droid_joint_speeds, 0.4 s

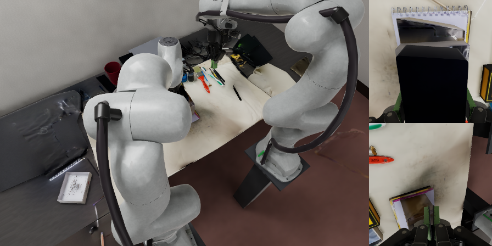R joints -40 2 37 -121 12 99 91, 438 -273 237, -37 24 -90, -91 7 40, 6. L joints -13 11 -25 -126 5 136 -127, 436 -37 151, -1 -1 -100, 100 -6 -1, 76. Camera -152 310 1056, 43 -30 -85, -57 -82 0

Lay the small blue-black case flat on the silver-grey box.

[0.00, 0.00, 0.00, 0.00, 0.00, 0.00, 0.00, 0.93, 0.00, 0.01, 0.00, 0.01, 0.01, -0.01, -0.01, 0.00]
